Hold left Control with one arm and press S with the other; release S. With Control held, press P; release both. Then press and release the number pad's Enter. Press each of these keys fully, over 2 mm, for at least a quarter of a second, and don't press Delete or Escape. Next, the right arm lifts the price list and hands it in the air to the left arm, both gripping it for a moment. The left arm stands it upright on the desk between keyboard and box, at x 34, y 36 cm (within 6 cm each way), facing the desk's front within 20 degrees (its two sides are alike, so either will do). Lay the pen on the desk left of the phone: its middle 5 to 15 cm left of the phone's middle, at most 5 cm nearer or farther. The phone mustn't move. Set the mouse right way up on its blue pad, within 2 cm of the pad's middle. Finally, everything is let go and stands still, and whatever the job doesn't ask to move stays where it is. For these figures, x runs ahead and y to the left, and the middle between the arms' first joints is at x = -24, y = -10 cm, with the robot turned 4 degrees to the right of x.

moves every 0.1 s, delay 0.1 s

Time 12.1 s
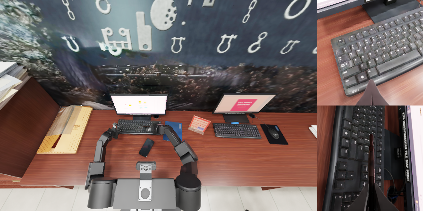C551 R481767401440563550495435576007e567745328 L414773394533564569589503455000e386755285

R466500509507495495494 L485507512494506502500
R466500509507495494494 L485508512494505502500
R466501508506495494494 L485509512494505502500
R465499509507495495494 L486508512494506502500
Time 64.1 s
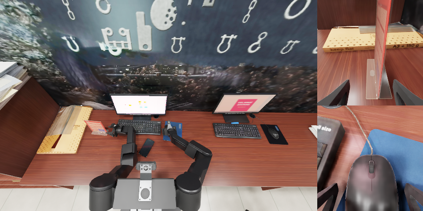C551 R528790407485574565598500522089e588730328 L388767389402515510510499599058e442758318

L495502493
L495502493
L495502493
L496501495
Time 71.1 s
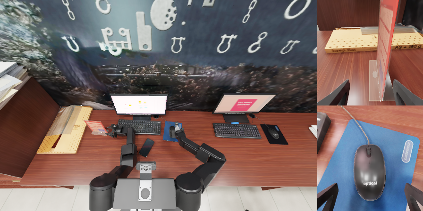C551 R543776393488577562598500519089e605720317 L387767388401513509510500600058e441759316

R495475491503497501500e508496492
R497484496e504499495
R497490499
R499499496
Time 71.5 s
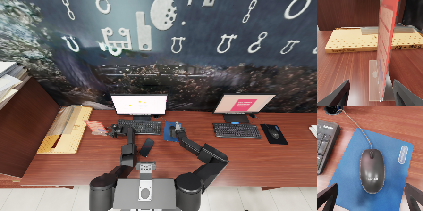C551 R543769392486575565598500521089e607718316 L387767388401513509510500600058e441759316

R499499497
R498499497
R498499497
R499499497
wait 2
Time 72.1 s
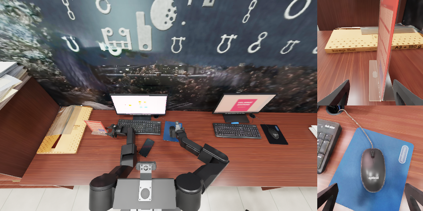C551 R543768391485575565598500522089e608718316 L387767388401513509510500600058e441759316

hold
hold
hold
hold
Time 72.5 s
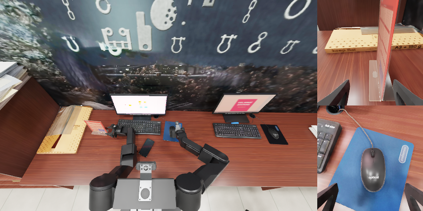C551 R542768391485575565598500522089e608718316 L387767388401513509510500600058e441759316

hold
hold
hold
hold
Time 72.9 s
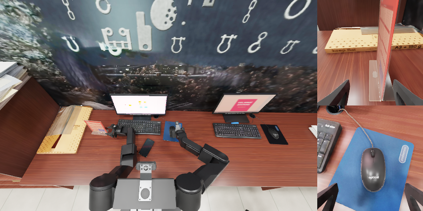C551 R542768391485575565598500522089e608718316 L387767388401513509510500600058e441759316

hold
hold
hold
hold
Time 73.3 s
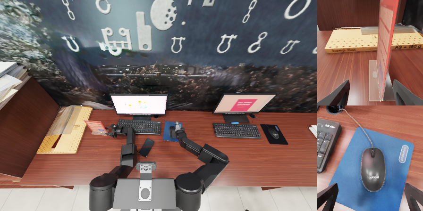C551 R543768391485575565598500522089e608718315 L387767388401513509510500600058e441759316

done
